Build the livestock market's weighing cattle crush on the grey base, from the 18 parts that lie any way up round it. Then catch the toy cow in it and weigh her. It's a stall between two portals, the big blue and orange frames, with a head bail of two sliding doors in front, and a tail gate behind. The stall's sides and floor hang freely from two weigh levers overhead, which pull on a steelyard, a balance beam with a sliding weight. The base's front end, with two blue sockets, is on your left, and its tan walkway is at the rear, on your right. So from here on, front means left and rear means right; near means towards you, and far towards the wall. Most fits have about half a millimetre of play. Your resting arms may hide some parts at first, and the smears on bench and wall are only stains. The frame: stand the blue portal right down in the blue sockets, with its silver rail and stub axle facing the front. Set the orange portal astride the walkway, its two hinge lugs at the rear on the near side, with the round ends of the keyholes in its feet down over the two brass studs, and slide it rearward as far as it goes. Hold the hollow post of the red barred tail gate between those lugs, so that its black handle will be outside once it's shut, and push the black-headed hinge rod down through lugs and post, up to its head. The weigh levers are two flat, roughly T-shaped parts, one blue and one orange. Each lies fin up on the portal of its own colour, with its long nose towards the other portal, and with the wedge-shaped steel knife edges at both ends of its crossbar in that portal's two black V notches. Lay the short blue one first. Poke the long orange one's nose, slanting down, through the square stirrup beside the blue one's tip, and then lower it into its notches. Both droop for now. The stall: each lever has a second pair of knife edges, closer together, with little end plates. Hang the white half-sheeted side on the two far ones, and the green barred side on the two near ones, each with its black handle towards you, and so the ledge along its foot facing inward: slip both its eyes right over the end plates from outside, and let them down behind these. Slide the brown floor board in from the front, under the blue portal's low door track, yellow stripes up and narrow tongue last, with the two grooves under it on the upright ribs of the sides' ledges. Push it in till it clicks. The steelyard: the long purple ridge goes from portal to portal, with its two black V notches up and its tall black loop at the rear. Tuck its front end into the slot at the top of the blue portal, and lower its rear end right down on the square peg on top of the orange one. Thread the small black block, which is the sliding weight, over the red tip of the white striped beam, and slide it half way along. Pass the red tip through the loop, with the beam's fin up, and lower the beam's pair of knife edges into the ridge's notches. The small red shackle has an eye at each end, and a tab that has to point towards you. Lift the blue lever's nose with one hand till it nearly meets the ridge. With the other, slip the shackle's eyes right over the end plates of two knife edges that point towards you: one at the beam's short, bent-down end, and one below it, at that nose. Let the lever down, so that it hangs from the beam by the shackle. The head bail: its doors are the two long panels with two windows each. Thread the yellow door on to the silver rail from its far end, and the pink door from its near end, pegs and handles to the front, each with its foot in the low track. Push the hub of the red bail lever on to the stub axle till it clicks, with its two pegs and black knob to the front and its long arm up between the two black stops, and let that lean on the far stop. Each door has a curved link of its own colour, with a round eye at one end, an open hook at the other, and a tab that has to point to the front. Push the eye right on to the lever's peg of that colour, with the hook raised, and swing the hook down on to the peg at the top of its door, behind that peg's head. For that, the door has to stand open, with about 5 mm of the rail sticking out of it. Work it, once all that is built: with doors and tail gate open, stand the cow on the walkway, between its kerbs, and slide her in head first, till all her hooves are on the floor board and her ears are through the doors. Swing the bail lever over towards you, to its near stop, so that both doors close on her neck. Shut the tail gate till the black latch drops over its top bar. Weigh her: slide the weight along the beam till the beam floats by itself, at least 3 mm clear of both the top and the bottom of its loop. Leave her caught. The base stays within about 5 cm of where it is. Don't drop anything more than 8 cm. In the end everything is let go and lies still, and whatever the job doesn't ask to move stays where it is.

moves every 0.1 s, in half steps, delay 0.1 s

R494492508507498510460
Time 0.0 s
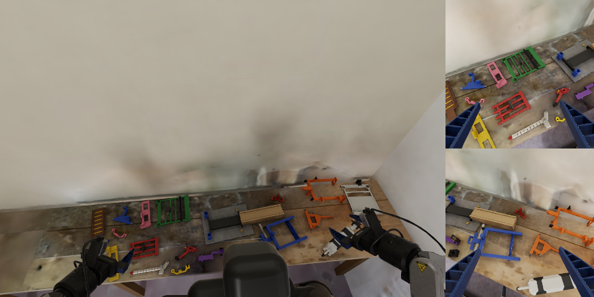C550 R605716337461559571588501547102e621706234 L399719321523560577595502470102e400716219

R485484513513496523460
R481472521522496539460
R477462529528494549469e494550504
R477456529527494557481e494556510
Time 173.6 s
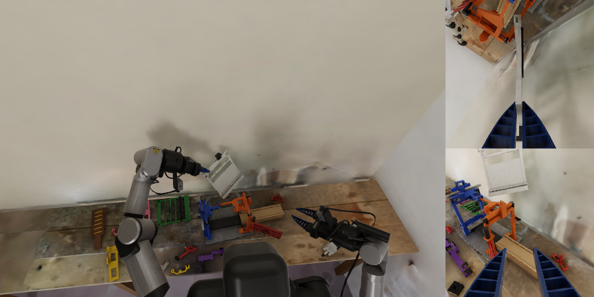C550 R569734356427532561564500576034e613750263 L478713398571567521442539571006e424689323

L486566503517520523495e494504498
L492576498517524523495e490508498
L495598490519532529495
L505612482518538531495
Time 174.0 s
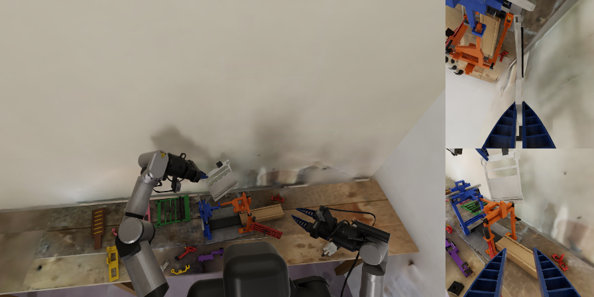C550 R569734356427532561564500576034e613750263 L476727399563575520451518585006e423691323

L513604485513538529495
L518588491509538524495
L512554501505526516495
L504528504501516510495
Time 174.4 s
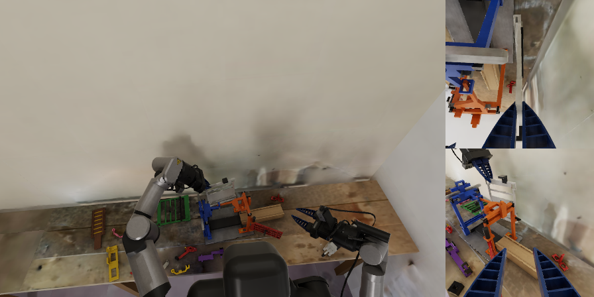C550 R569734356427532561564500576034e613750263 L479746397552584513474502597006e426696326

L500512496502510508495
L505510486502508506495
L504510470
L500512458
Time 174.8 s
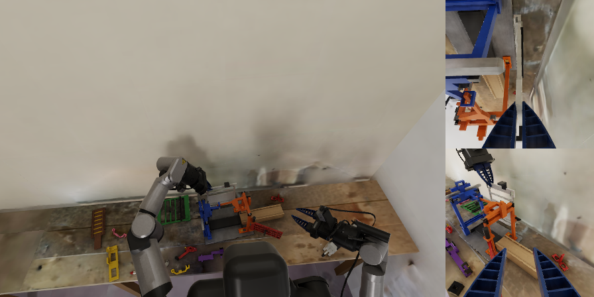C550 R569734356427532561564500576034e613750263 L480748395549586510481499598006e428696326

L500512454
L502512456
L499510474
L496506492e494490494
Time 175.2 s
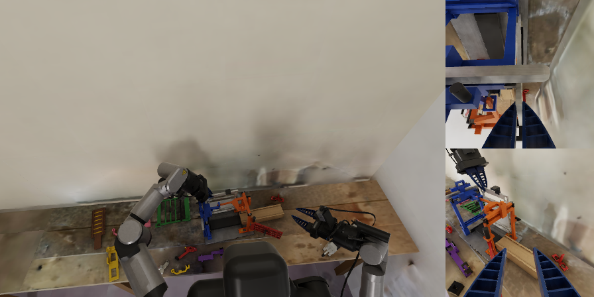C550 R569734356427532561564500576034e613750263 L481750387549586510482499598006e419696322

Le500490498
hold
hold
hold
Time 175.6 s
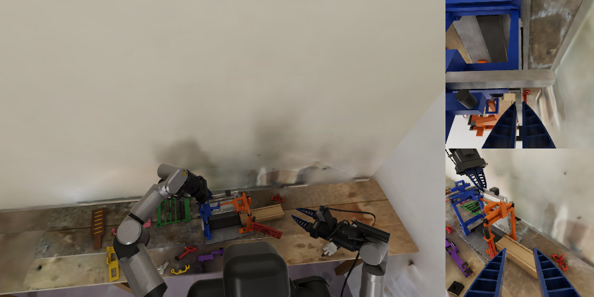C550 R569734356427532561564500576034e613750263 L481751386549587510482499598006e418695322

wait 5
L500500496
L502498494
L502498494
L502500494
L502500494
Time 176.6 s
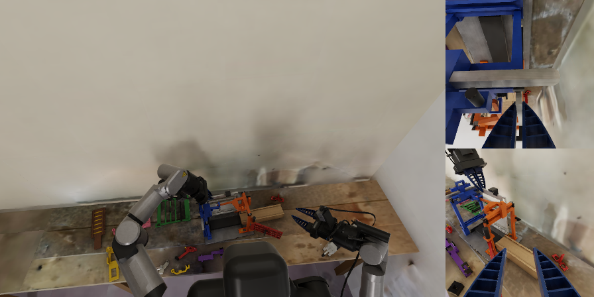C550 R569734356427532561564500576034e613750263 L481751385549587510482499598006e417695321

L502500496498498500495
L500502496
L500500494
L502500494
